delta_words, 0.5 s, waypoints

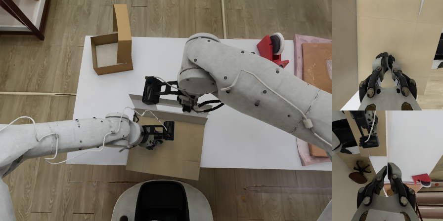R 59 622 204, -5 100 0, 14 1 99, 2. L -26 865 127, 54 84 1, -1 1 -100, 0. Camera 881, 0 96 28, 100 0 0

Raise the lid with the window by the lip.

R left 11 up 4 away 8 ccw 7 close 2 L left 1 down 2 near 2 tipnear 1
